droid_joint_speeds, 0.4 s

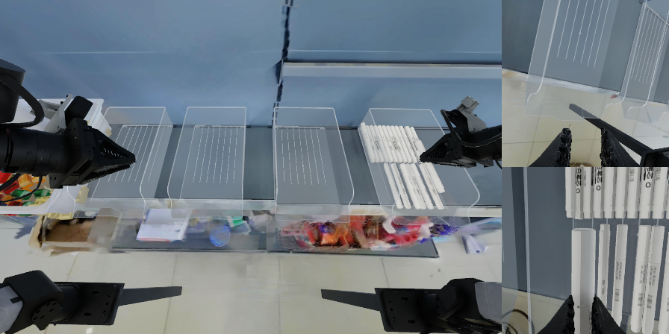R joints -18 91 71 -62 -25 -13, 316 -429 131, 25 35 -90, -2 -93 -37, 12. L joints -31 66 71 -59 12 -55, 234 220 244, 38 -46 -80, 22 -80 56, 22. Camera 46 -13 560, 49 2 -87, 2 -100 -1

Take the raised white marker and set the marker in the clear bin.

[0.07, 0.00, -0.20, 0.23, 0.01, 0.08, 1.00, 0.00, 0.00, 0.00, 0.00, 0.00, 0.00, 0.78]
